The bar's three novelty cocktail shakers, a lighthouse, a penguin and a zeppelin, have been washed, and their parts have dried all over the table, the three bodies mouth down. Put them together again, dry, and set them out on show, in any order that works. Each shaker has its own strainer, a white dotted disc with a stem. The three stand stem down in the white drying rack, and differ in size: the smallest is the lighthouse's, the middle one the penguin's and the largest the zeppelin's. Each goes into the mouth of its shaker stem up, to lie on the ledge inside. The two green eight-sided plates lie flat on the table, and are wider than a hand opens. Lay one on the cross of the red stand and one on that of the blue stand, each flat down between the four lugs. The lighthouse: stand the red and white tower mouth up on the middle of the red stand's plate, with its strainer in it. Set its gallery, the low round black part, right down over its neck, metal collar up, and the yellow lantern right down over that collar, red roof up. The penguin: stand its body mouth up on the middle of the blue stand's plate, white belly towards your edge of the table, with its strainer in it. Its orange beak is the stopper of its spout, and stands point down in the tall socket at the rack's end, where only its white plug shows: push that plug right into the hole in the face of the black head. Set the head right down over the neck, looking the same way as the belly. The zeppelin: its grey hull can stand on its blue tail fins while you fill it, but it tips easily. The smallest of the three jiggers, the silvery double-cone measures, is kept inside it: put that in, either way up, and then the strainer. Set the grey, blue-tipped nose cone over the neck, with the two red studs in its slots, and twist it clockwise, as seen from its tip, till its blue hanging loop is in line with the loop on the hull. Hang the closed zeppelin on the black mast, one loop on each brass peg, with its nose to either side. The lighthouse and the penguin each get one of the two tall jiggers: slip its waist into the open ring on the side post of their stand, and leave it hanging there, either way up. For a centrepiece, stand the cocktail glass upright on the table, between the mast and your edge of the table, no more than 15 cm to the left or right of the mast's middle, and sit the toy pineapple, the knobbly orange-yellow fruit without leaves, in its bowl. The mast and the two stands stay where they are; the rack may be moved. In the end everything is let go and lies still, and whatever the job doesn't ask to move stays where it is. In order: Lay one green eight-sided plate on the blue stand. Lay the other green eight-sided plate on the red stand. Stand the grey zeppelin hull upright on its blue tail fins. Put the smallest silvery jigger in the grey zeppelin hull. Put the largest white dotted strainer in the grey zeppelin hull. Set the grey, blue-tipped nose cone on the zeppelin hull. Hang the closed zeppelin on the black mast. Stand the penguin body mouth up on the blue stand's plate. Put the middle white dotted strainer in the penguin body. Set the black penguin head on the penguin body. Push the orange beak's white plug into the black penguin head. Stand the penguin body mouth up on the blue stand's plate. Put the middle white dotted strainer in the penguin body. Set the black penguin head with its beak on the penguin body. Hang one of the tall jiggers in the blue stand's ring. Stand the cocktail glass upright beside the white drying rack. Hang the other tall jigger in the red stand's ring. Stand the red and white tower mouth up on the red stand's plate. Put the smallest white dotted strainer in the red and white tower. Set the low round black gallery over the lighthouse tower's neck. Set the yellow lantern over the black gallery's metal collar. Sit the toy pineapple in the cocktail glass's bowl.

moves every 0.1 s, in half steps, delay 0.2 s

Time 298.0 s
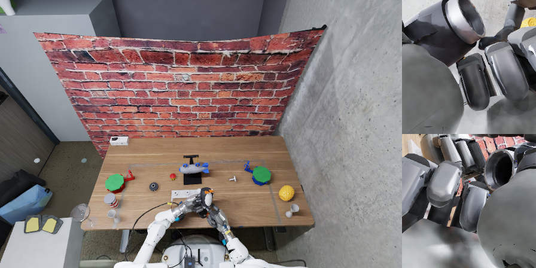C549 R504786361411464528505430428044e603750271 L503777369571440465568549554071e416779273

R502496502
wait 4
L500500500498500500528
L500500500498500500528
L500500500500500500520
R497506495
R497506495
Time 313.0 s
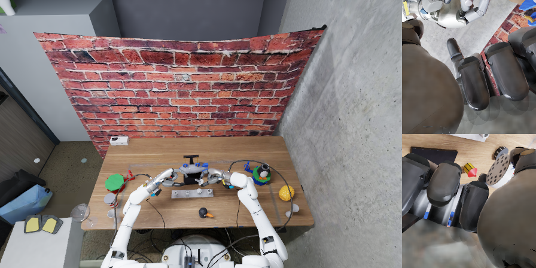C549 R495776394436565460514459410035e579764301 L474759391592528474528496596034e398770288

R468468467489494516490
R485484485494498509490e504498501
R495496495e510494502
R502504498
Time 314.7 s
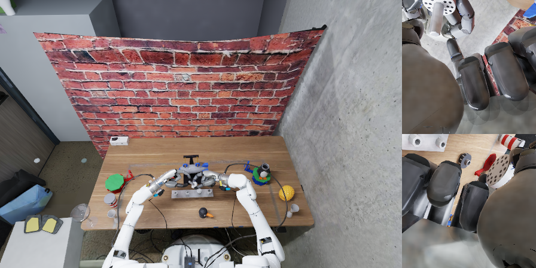C549 R488769387430553452523454414035e577766301 L479761390591529471531497595034e399771289

L517502495
L515502495
L513502497
L509502498500500498466
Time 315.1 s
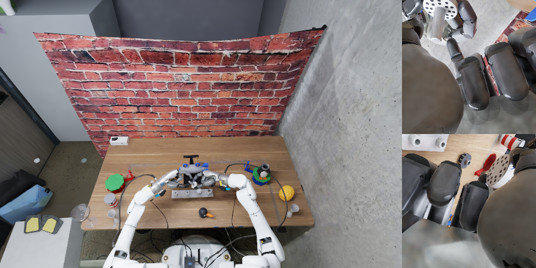C549 R488769387430553452523454414035e577766301 L481762390591529471531497595034e400771289

L506500499500500498466
L504500499500500498493
L502500498498500500493
L502500498498500500493
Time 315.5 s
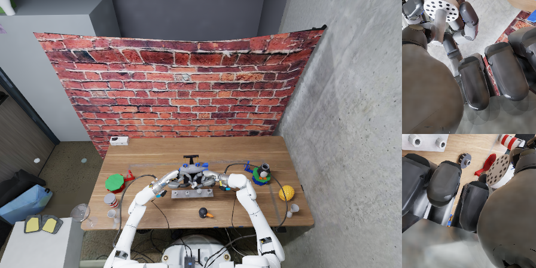C549 R488769387430553452523454414035e577766301 L482762389591528471531497595011e400771288

hold
hold
hold
hold
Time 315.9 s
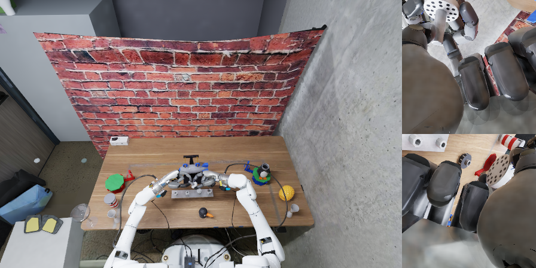C549 R488769387430553452523454414035e577766301 L482762389592528471531497595011e400771288

R500500502500500500526
R500500502500500500526
R500500500500500500520
hold
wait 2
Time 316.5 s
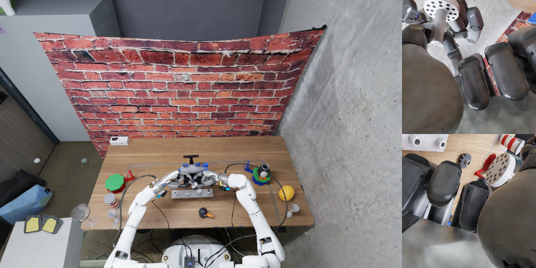C549 R488769387430553452523454414055e577765301 L482762389592528471531498595011e400771288

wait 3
R507496506
R514490511
R527480520
R534472525
R537470528e526470522
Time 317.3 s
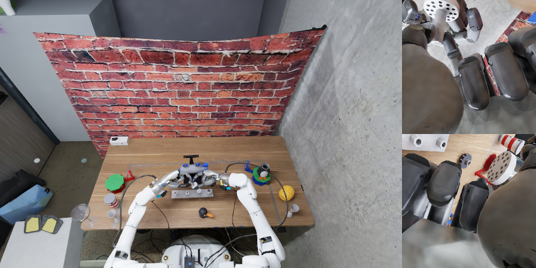C549 R491768388430553452523453415055e579764303 L482762389592528471531498595011e400771288

R537468528e530466522
R535478538506506499500
R528484544510510500500
R533492558516518501500 L514516501501502506493
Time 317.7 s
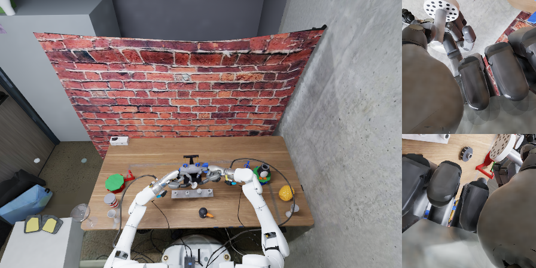C549 R497762394429554454522455414055e582760305 L482762389592528471531498595011e401771288

R541496570520524502500 L527532499504504511493
R535502556516520501500 L546558495506508520493
R528504541512514500500 L558576494507510526493
R516502522506508501500 L563580490509512528493
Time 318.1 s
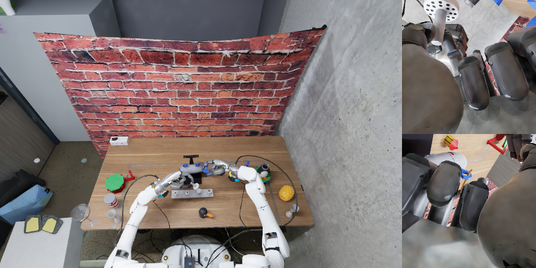C549 R504761406424558470510466407055e582761305 L487769389588537469534498594011e402771291

R507502507 L563578490509512526493
L562580488511512527493
L562582486513514527493
L559578483513516527493
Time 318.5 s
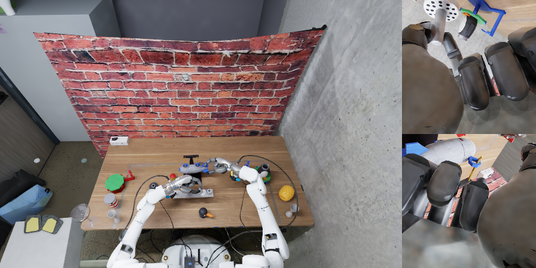C549 R506761408423558474508468406055e582761304 L499786387576556466541499591011e405771296

L557576483513516527493
L553574482513516527493
L551572480513516527493
L549568481513518525493
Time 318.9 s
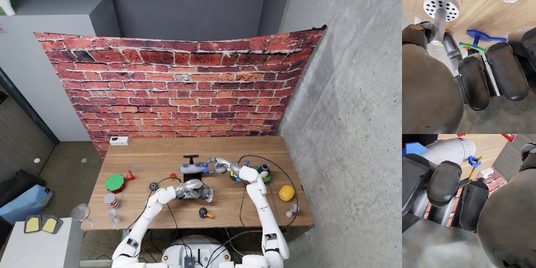C549 R506761408423558474507468406055e582762304 L511802383559573465551500586011e410770303

L547568479516518524493
L534552484512514519493
L526538485507512514493
L513518495505506507493
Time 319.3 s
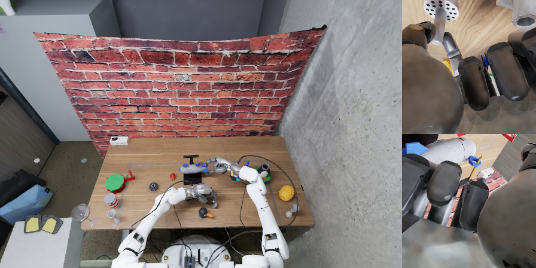C549 R506761408423558474507468406055e582762304 L519815380541585467560502580011e415769308

L505506497
hold
hold
L500508500
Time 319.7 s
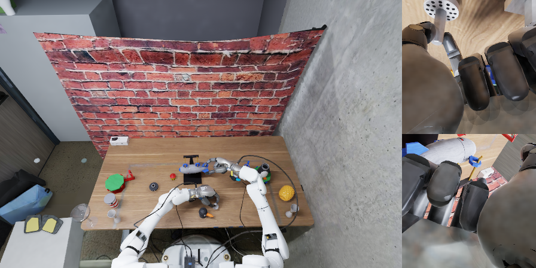C549 R506761408423558474507468406055e582762304 L521818379538587468562502578011e417768310

L498514502502502500493
L498512500
L500510500
L502512500500502500493
L500512500
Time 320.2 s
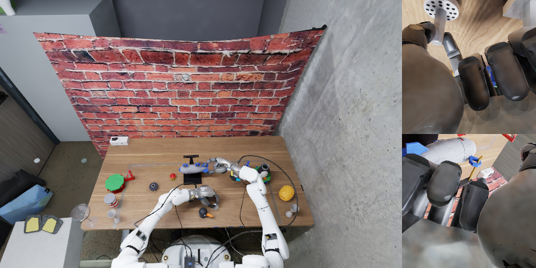C549 R506761408423558474507468406055e582762304 L521819379538587468563501578011e417768310

L500508502
L500506500
L500508498
L500508498
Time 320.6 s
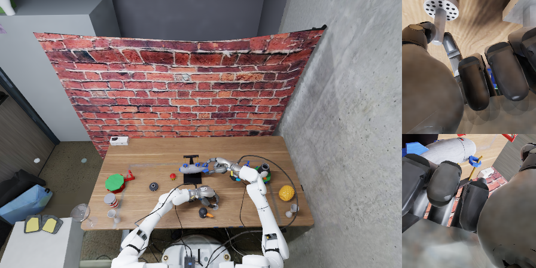C549 R506761408423558474507468406055e582762304 L520821379537587468563501577011e417767311

L500506500500502502527
L500504500500502502527
L500504498500500500516
L500502498
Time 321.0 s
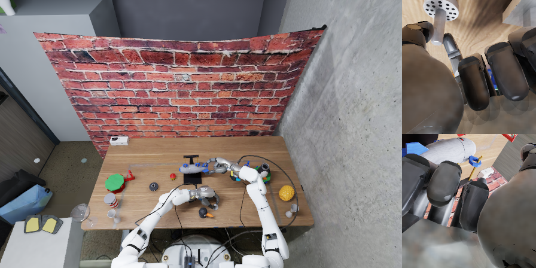C549 R506761408423558474507468406055e582762304 L521822379537587468564502577030e418767312

hold
hold
hold
hold
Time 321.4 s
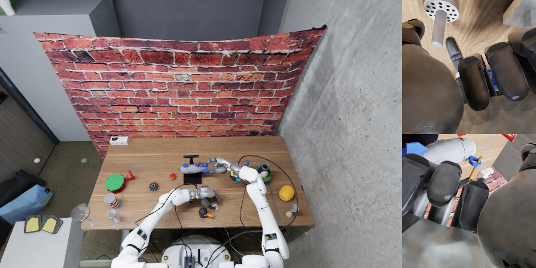C549 R506761408423558474507468406055e582762304 L521822379537587468564502577031e418767312

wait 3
L495490503
L492480509
L483464515
L476452520
R506520493503500496500 L470450527500496500500
R509540486506502493500 L468454528500494498500
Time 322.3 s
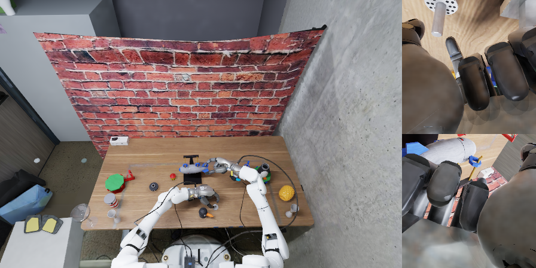C549 R506761408423558474507468406055e582762302 L518816381537587467564502577031e415767311

R516572473509502487492 L444466534502482492500
R522592464514502482492 L425476540502472488500
R526604454512504482492 L405486538502466488500
R525602450512504482495 L403482537504464489500
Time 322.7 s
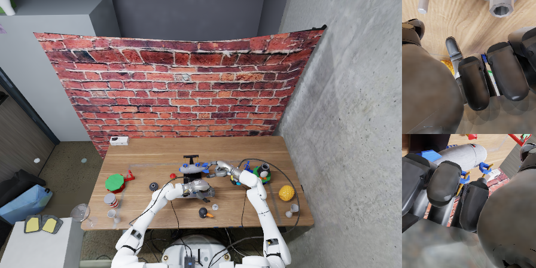C549 R509773405428566481503475403050e584764295 L508809388545585473555498584031e409767307

R525600446512502482493 L417486528506470491500
R526598442510500482495 L435490517503476495500
R528598440509500484495 L468496508500488498500
R529594439509500484500 L489498502
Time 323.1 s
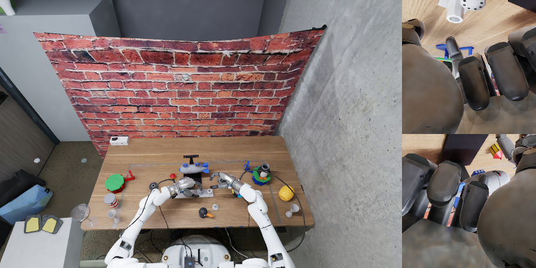C549 R515792396437577490497485401038e587766280 L492806394554583486536492593031e401769297

R530594433508500483500
R531590429508498483500
R525572440505496487500e520480451
R520556453502498490500e517482467
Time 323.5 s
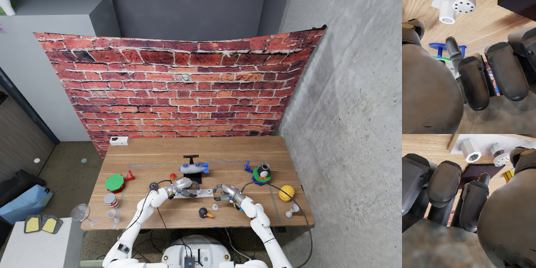C549 R521809385446584497496495400035e589764267 L490805394555583487534492594031e400769295

R510530473501498494500
R499514485
R499504496
hold
